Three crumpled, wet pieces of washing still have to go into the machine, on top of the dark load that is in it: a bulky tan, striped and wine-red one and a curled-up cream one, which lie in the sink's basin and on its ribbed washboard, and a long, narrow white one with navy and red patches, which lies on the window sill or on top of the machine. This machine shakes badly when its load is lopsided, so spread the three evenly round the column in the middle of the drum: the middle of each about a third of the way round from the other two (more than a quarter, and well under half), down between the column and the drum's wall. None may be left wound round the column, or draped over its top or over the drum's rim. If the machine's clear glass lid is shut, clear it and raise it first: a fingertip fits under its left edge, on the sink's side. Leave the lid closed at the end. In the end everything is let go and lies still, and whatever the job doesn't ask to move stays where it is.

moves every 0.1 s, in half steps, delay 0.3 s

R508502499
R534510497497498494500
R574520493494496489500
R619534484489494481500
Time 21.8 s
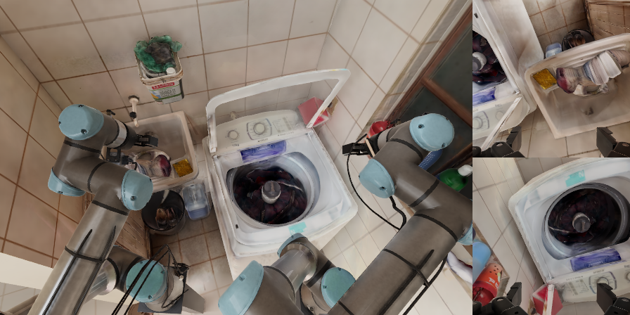C556 R599665364502589546400500505087 L420665376503587548400500507088

R665550469482490474500
R705562448477488469500
R733574424471484468500
R686560433476488475500
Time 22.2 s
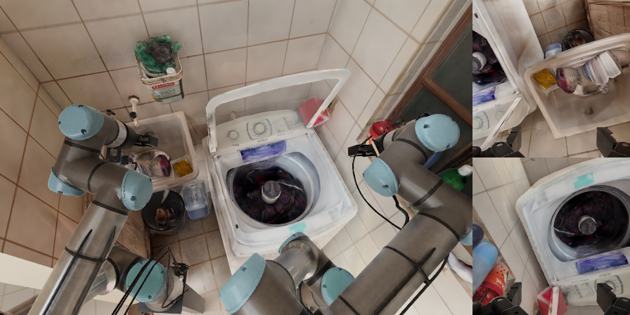C556 R609668363506590544400505503087 L420665376503587548400500507088

R697566411472486476500
R701570388468484477500
R715580360462480477500
R670564381469484483500
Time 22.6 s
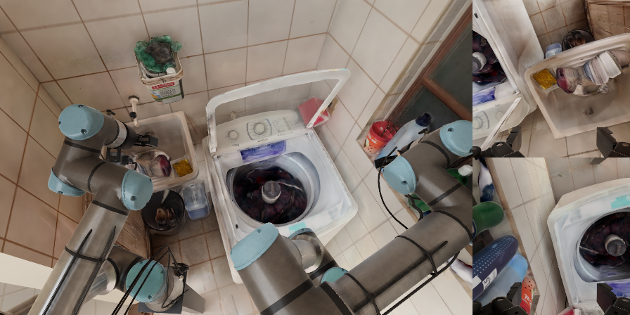C556 R634676356515592535402518496087 L420665376503587548400500507088

R665568363468484487500
R653568353468484489500
R647570340467482493500
R633568340469482495500
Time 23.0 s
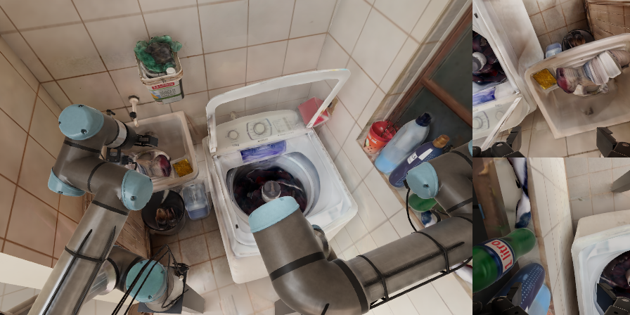C556 R657684341522595523404525486087 L420665376503587548400500507088

R607558356473484496500
R578544387480488499500
R549530424486492500500
R528518455492496499500
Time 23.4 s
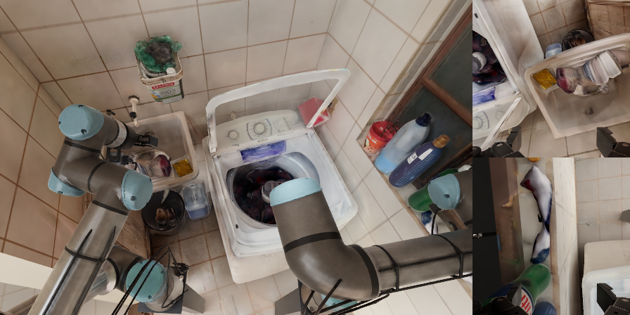C556 R674692323524596512406526476087 L420665376503587548400500507088

R515510477
R506506489
R503504495
hold
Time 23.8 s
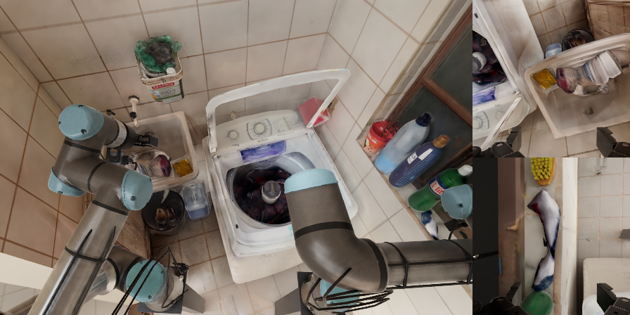C556 R680695314524597507407525472087 L420665376503587548400500507088

hold
hold
hold
hold
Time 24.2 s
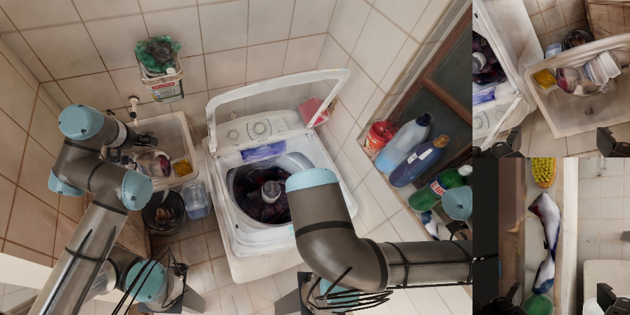C556 R680696313524597507407525472087 L420665376503587548400500507088

R504508497500500502480 L493506505498504500500
R507516495500500502480 L484514513496510501500
R511522492499500504480 L476520518494514499500
R515528492 L471524523494516499500
R515530492499500504491 L469524523494518499500
R517532489 L469526525494518499500
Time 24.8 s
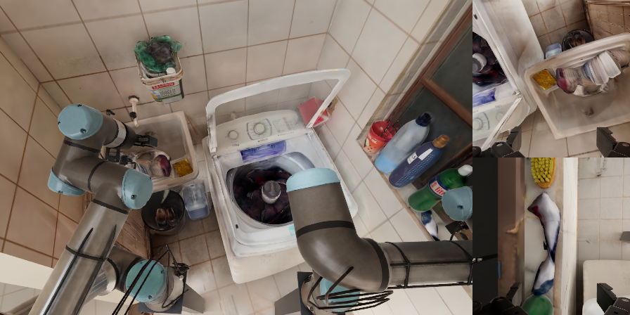C556 R681697313523597507407524472077 L419666377504588547400500510088

R517532489 L467526525494518499500
R517534489499500504500 L467526525492518499500
R517534489 L467526525492520499500
R517534489 L467526525492520499500
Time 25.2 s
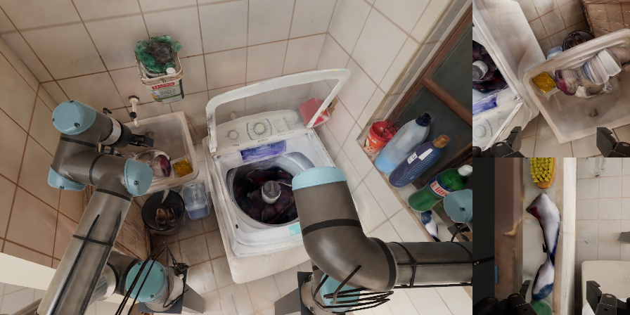C556 R683701312522597506407523472067 L415669379508589544401501517088

R519534489499500504500 L467526525492520499500
R519532489 L467526525494518499500
R519532489499500504500 L467526525494518499500
R517532489 L465526526494518499500
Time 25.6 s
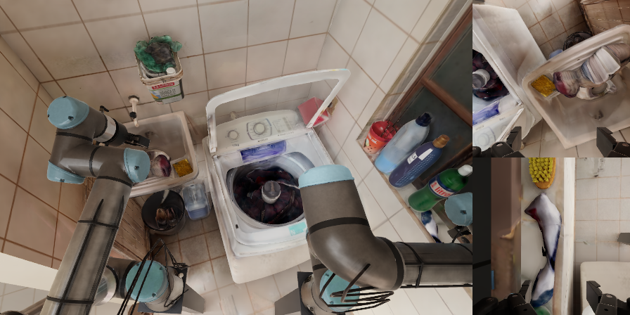C556 R685705311520598506407521472067 L412672382512591540403502525088

R517534489499500504500 L465526526494520499500
R517534489 L465526526492520499500
R517534489499500504500 L465526526492520499500
R517534489 L467528523492518499500
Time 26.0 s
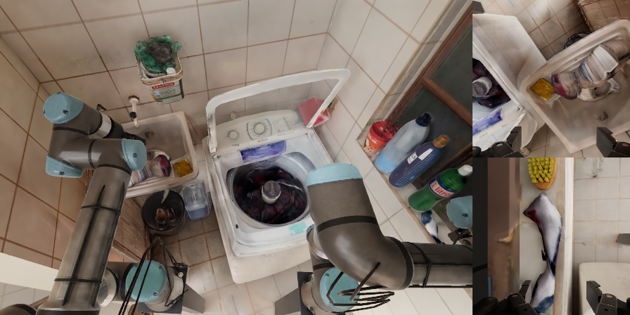C556 R687709309519598506406520471067 L408675385515592537405503532088

R517534489499500504500 L467528523492518499500
R517534489 L467528523492518499500
R517534489499500504500 L467528523492520499500
R519534489 L465528524492520499500
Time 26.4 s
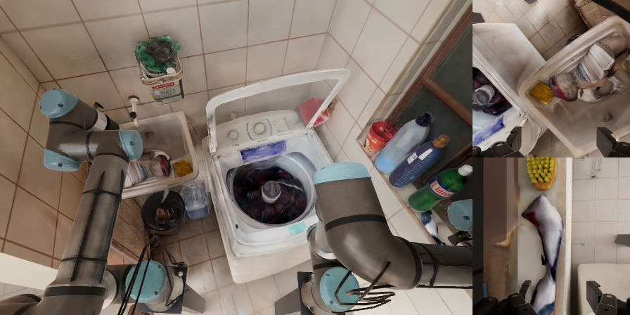C556 R689713308517598505406518471067 L404679388518593532408504540088

R519534489499500504500 L465528526492520499500
R519532489 L465526526492518499500
R517534489499500504500 L467526525492518499500
R517534489 L467528523492518499500
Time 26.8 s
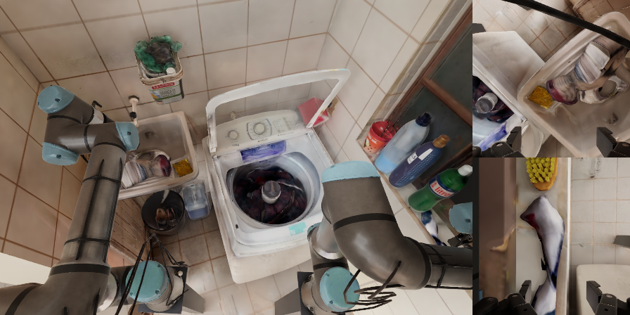C556 R691717307516599505406516471067 L400682391521594527412506547088

R515534490499500504500 L467528523491518497500
R515534492 L467528523491520497500
R515534492499500504500 L465528524491520497500
R515534492 L465528524494520499500
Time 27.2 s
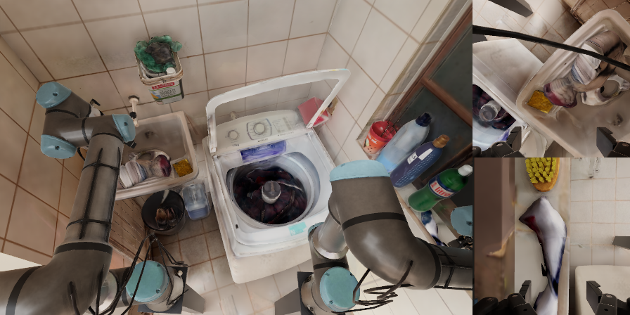C556 R693721305514599504405515471067 L396685394523595522416508553088

R515534492499500504500 L465528524494518499500
R513534494 L467528523494518499500
R511534494 L467528523492518499500
R510536497 L467528523492520499500
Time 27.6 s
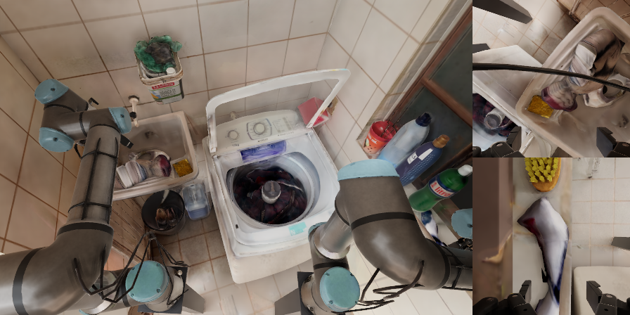C556 R695725304513599504405513471067 L392688397525595517420510560088

R510536497 L465528526492520499500
R510536497 L465528526492520499500
R508532497 L465528526492518499500
R506528499 L465528524492518499500
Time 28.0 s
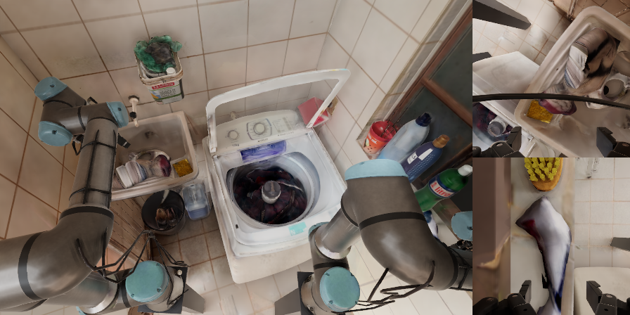C556 R696729304512599503405512471067 L388692399527596512425512565088

R504524499 L465528524492518499500
R504522499 L465528524492520499500
R504522499 L465528524492520499500
R504520499 L465528524492520499500
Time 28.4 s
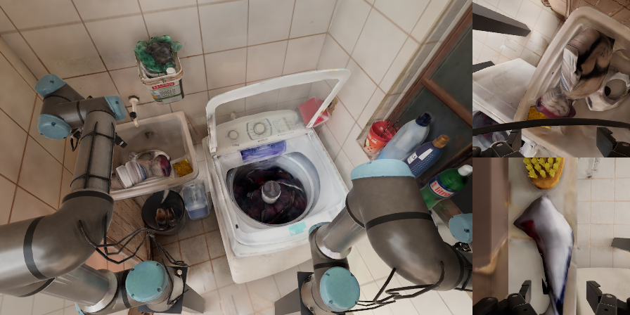C556 R697733303512599503405512471067 L384695402528596507431515571088

R502520500 L465528524492518499500
R502518502 L465528524492518499500
R502518502 L465528524492518499500
R502518502 L467528523492518499500
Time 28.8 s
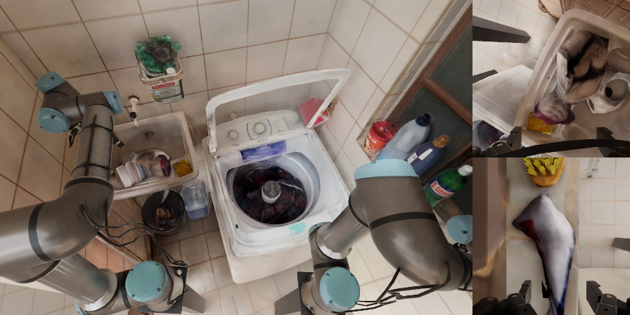C556 R698736303512599503405512471067 L380698405528596502437517576088

R502516502 L467526521494518499500
R502516502 L471524521494516499500
R502514502 L472522518494514499500
R500512502 L474520516494514499500
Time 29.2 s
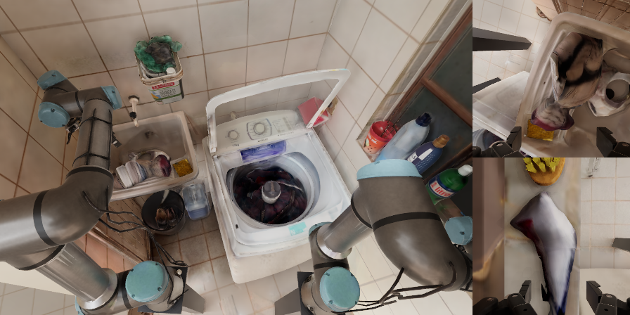C556 R698738303512599503405512471067 L376701408529596496443520580088

R500510502 L478518514494512499500
R500510500 L480518513496512501500
R500508500 L481516511496510501500
R500508500 L481514511496510501500
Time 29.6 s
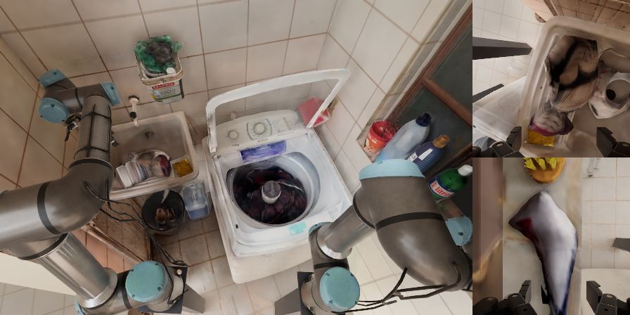C556 R698739304512599503405512471067 L373704410529595492448522582088

R500508500 L483514511496508501500
R502508502 L485512510496508499500
R502506502 L485512508498506498500
R502506502 L487510508498506498500
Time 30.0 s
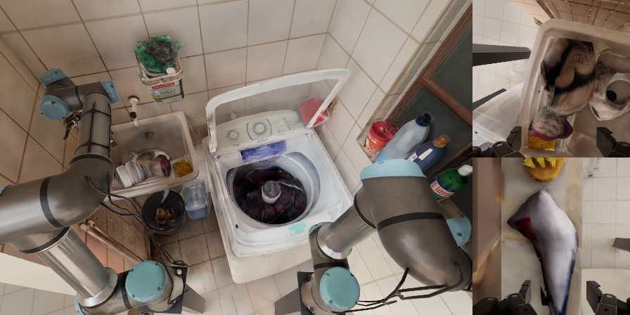C556 R698740304512599503405512471067 L371705412528595490452524584088

R500504500 L489510506
R500504500 L489508506498504500500
L491508505
R500504500 L491506505498504500500
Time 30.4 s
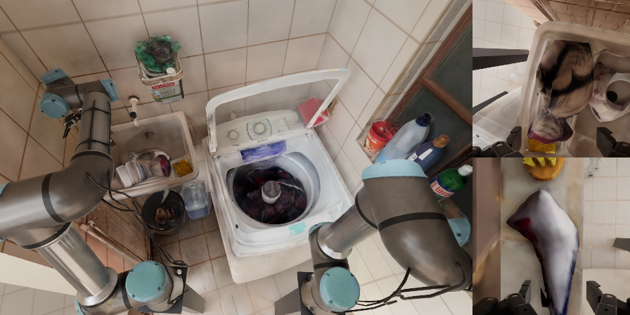C556 R698741304512599503405512471067 L370707413528595488454525585088

L493506505
L492506503498504500500
R500504502 L492506503
L492506503498504500500
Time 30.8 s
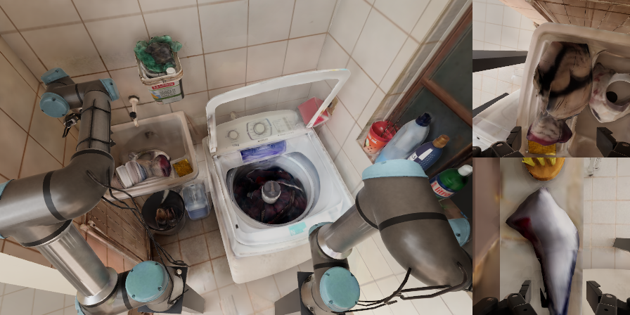C556 R698742304512599503405512471067 L369707413528595487455525586088

L492506503
R500502502 L493506505
R500502500 L493506505498504500500
R500502500 L493506505
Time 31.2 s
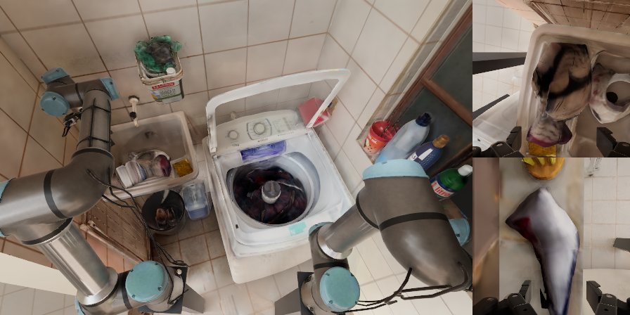C556 R698742304512599503405512471067 L368708414528595486456526586088

R500502500 L492506503
L494506503
L494504501
L496504501
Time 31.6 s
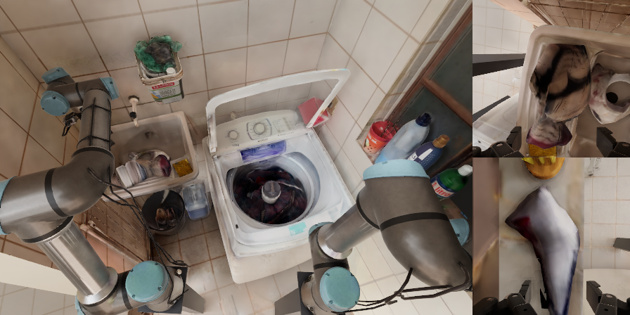C556 R698742304512599503405512471067 L368708414528595485458526587088

L496502501
hold
hold
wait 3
R500500500500500502460
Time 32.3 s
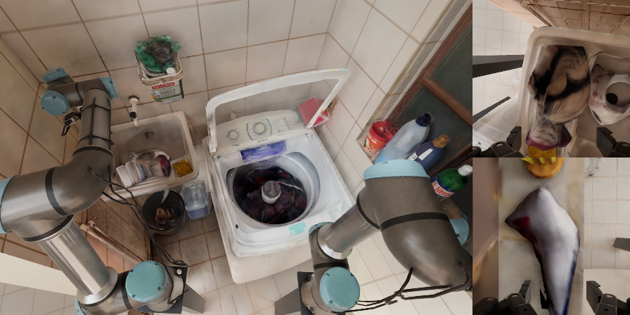C556 R698742304512599503405512471067 L367709414527595485458526587088

R500500500500500502460
R500500500500500502460
hold
R502500500500500500460
R502500500500500500460
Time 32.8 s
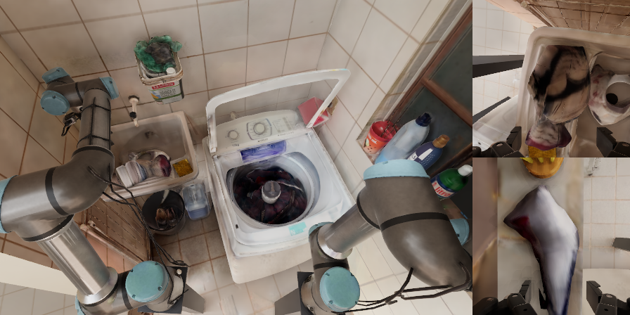C556 R698743304511599503405511471056 L367709414527595485458526587088

R502500500500500500468
R502500500500500500469
R500500500500500500469
hold
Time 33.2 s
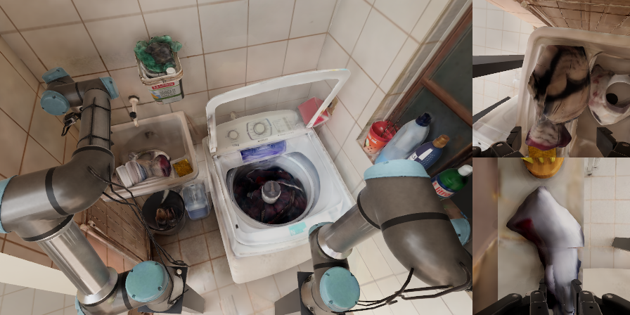C556 R698743304511599503405511471031 L367709414527595485458526587088

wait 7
R495492497
R486468490
R469432481
R445392470498500502490
R419354460499500504490
R392328454497500507490
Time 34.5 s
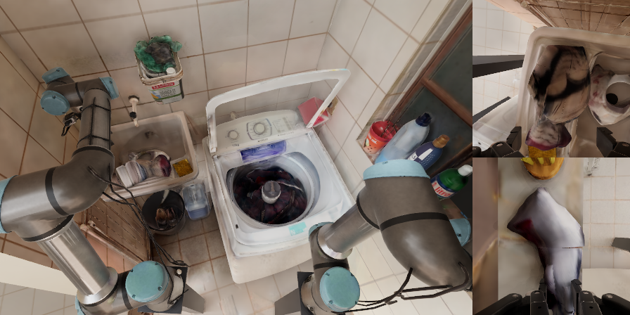C556 R697741303510599503405511471031 L367709414527595485458526587088

R363314454497500507490
R342314458497500507490
R330324463499500506490
R332346471
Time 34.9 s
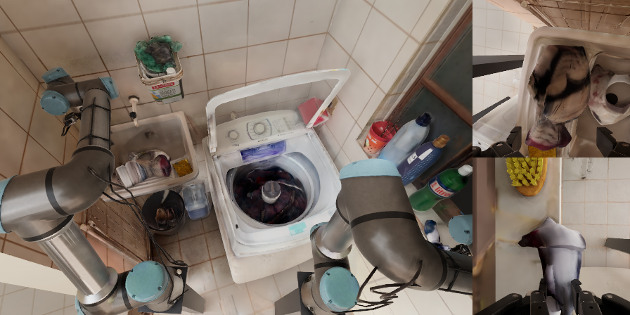C556 R687723298508600503405509471031 L367709414527595485458526587088

R347374481499500504490
R379408488
R418442494
R453466497
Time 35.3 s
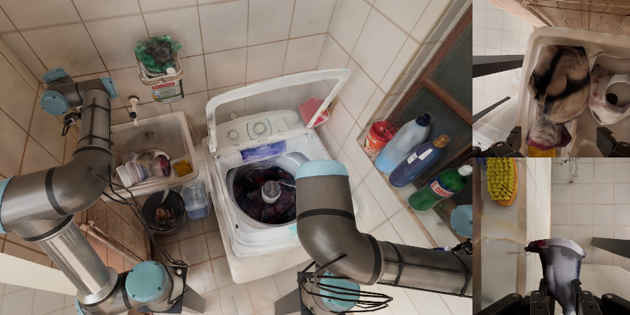C556 R667703294506600502404506471031 L367709414527595485458526587088

R475482498
R490490500
R496494499
R500494498
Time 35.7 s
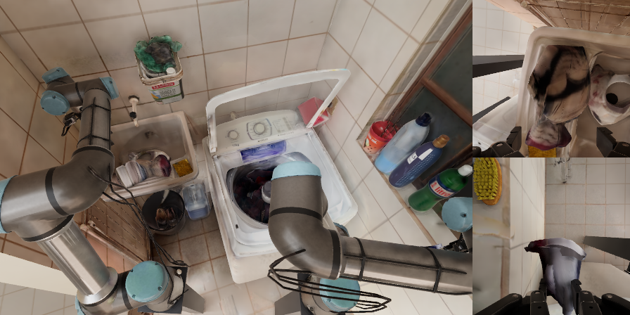C556 R658697293505600502404505471031 L367709414527595485458526587088

R500496498
hold
hold
hold
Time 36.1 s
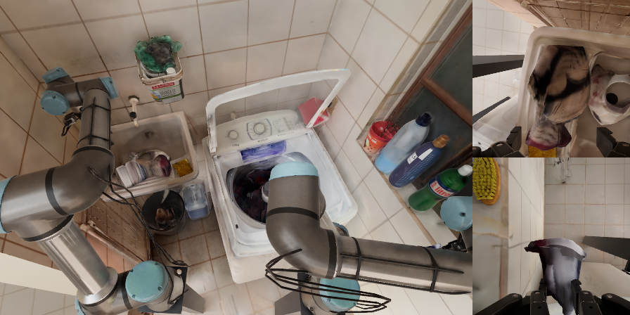C556 R657696293505600501404505471031 L367709414527595485458526587088

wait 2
R502502502
R503504508500502502490
R504508516
R506512527500506502490
R506518538500510502490
R508524549501514504490
R507530562501516504490
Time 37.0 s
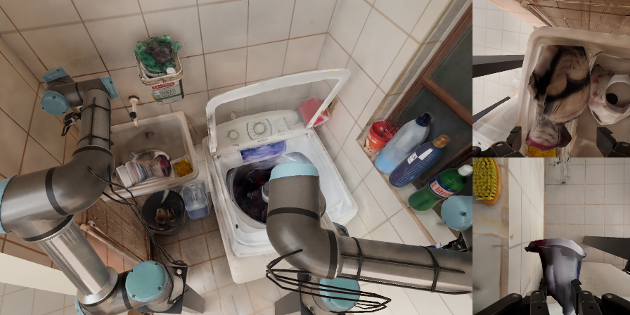C556 R657696294505600501404505472031 L367709414527595485458526587088

R505538574501518506490
R503544587501520506490
R499550597499524506490
R492554608499526506490
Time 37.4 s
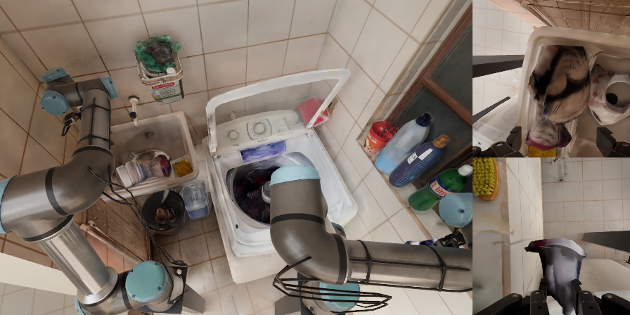C556 R659699300504600501403504477030 L367709414527595485458526587088

R486560618497528507490
R477564627497530507490
R466570635497530505490
R457574642497532505490
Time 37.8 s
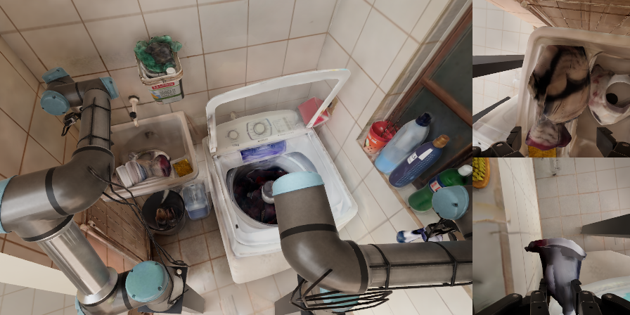C556 R659704312502600501401502487030 L367709414527595485458526587088

R444578648495532505490
R432582650495534505490
R418586652492534503490
R404588650492536503490
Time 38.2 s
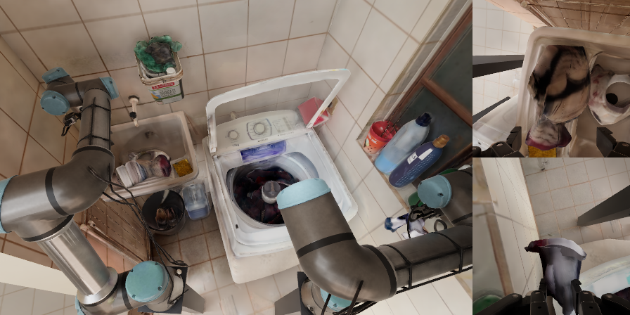C556 R655712329500600500400500500030 L367709414527595485458526587088

R391592648492536501490
R378594644492536501490
R365596636492536499490
R354596628490536500490
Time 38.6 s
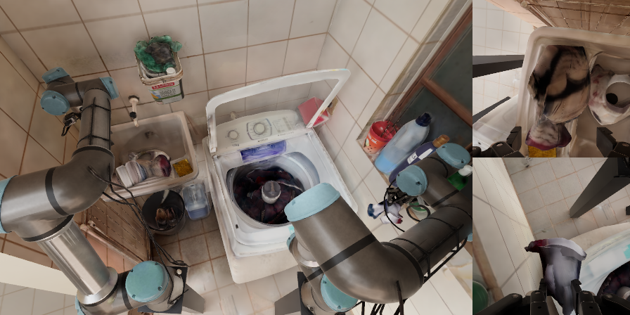C556 R645722347498600497401499514030 L367709414527595485458526587088

R344596619490536498490
R339596608489536496490
R332596595491534495490
R329594583491534493490
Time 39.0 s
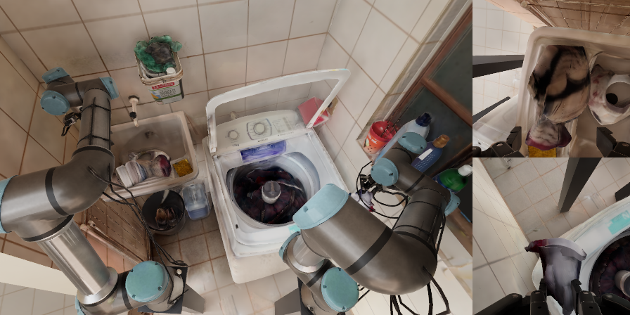C556 R630733364498600494404500529030 L367709414527595485458526587088

R328592569493532493490
R329588557493532493490
R333584544493530491490
R339580533495528491490
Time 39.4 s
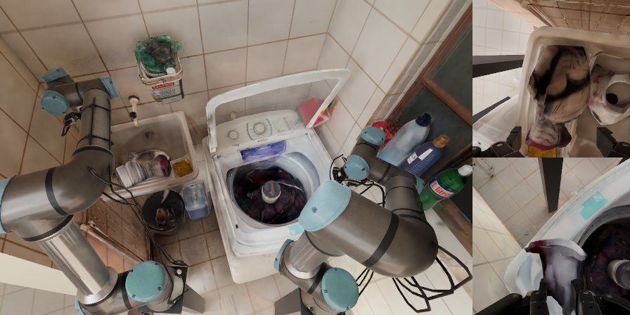C556 R610744376499600491410503542030 L367709414527595485458526587088

R347576521495526491490
R358570514495524493490
R369564506497522492490
R385558502497518492490
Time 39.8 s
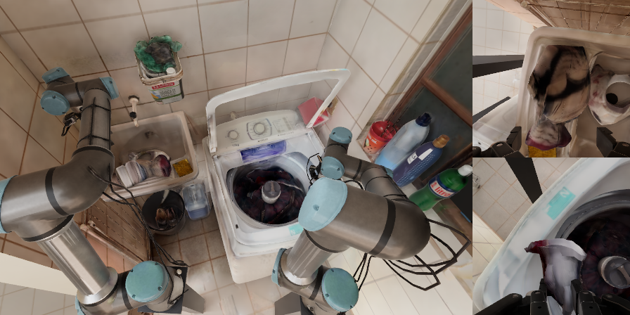C556 R590754381501599488416507553030 L367709414527595485458526587088

R398550497497516494490
R416542495497514494490
R432534494497510496490
R452524493497508496490
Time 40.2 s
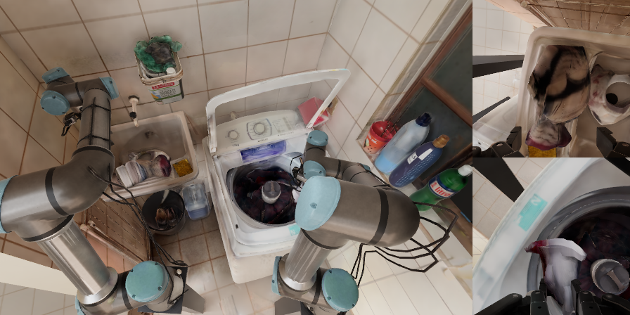C556 R575761382503599487421511560030 L367709414527595485458526587088

R469516495
R483512495
R491508495
R495506497
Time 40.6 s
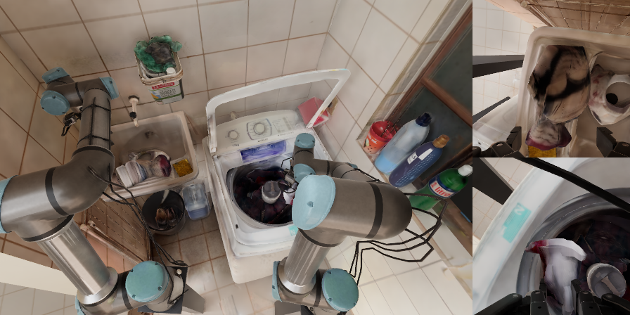C556 R568764382504599486424512563030 L367709414527595485458526587088

R497504496
R497502496
hold
hold
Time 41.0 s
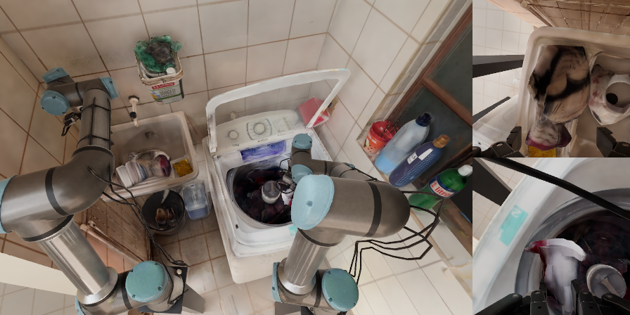C556 R567765382505599486424513564030 L367709414527595485458526587088

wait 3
R501512504
R502546514
R502598524
R503656530
R500708526
R496744515
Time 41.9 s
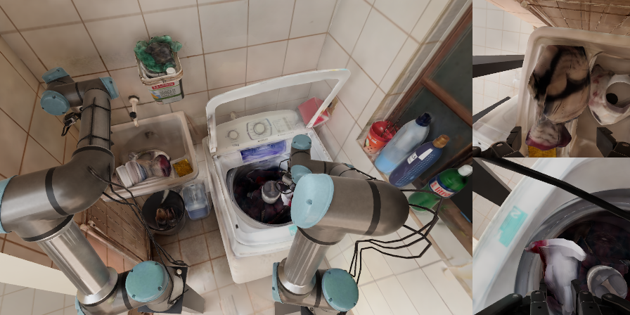C556 R567768382505599485424513564030 L367709414527595485458526587088

R493760497
R495702491
R492690477
R491662471
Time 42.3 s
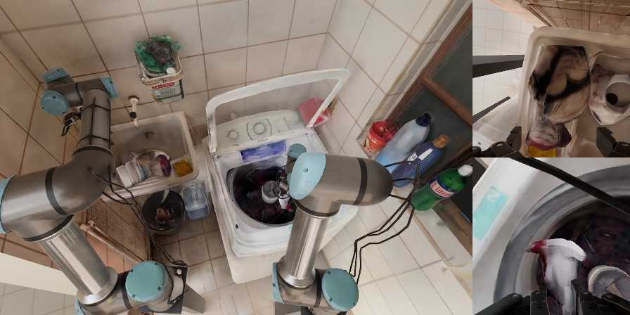C556 R567793385505599485424513564030 L367709414527595485458526587088

R491632471
R495592479
R496558486
R497530492
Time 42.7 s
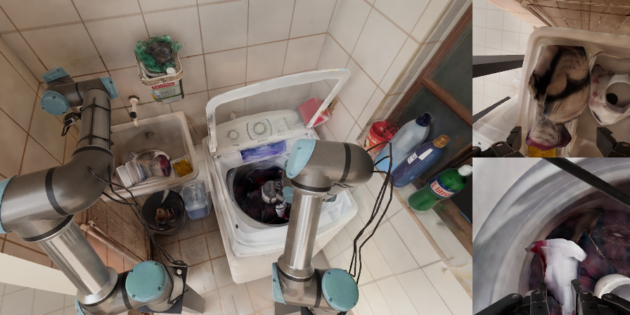C556 R566816383505599485424513564030 L367709414527595485458526587088

R497516496
R498508498
hold
hold
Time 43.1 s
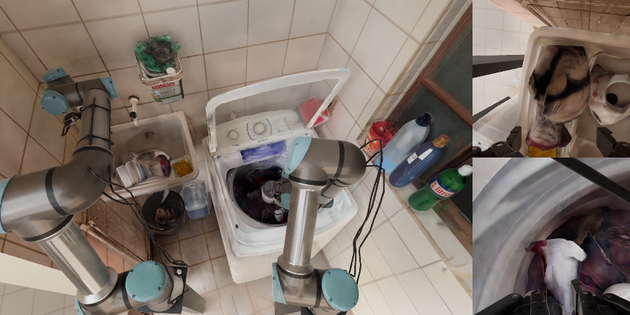C556 R565822381505599485424513564030 L367709414527595485458526587088

hold
hold
hold
hold
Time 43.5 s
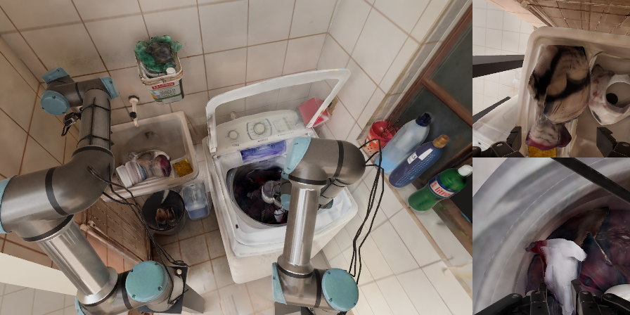C556 R565823381505599485424513564030 L367709414527595485458526587088

R502504500 L505510495498502500460
R502508500 L511520490498502500460
R502514500 L516530487496502501460
R502518500 L520536485
R502520502 L522536483498500500463
R502520502 L524538482498500500477
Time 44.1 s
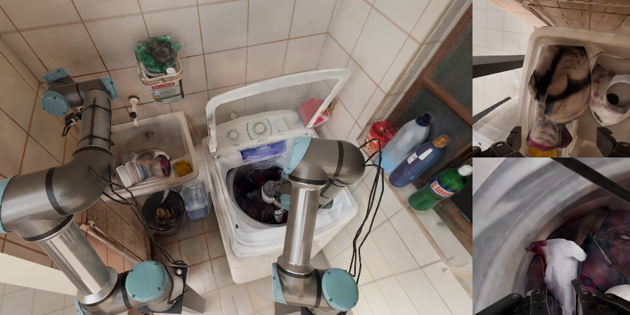C556 R565824381505599485424513564030 L367710414527595484458527587081

R502522502 L523538480498500502491
R502522502 L523540480
R502516502 L518530485
R502516502 L518530485498500502500
